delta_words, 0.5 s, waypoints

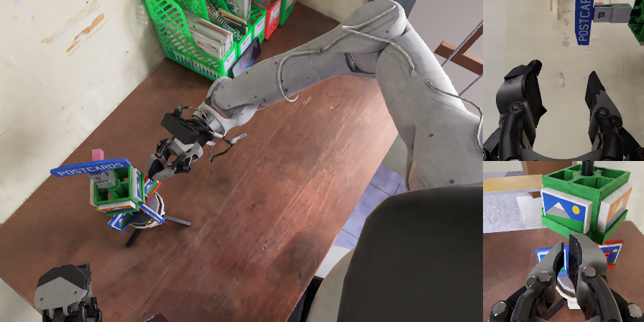R -183 628 210, -67 0 -75, -75 1 67, 4. L -229 463 16, -18 -8 98, -3 100 8, 42. Camera 903, 0 93 36, 100 0 0

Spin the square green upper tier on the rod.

R left 20 down 1 away 13 tipaway 0 close 1 L right 0 tipaway 0
